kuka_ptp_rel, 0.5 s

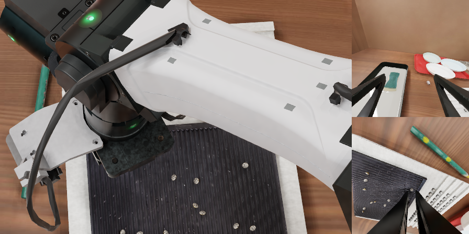R joints 52 108 74 -55 0 -67, 212 20 53, 1 1 -100, 88 48 1, 15. L joints 5 2 1 -5 3 -5, 243 265 178, 100 5 -9, 6 -99 11, 95. Camera 4 8 730, 33 -7 -94, 1 -100 7

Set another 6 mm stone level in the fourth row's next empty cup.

R: PTP_REL {A1 -0.15, A2 0.84, A3 -1.09, A4 1.96, A5 0.00, A6 -0.16}
R: GRIP(14.5)
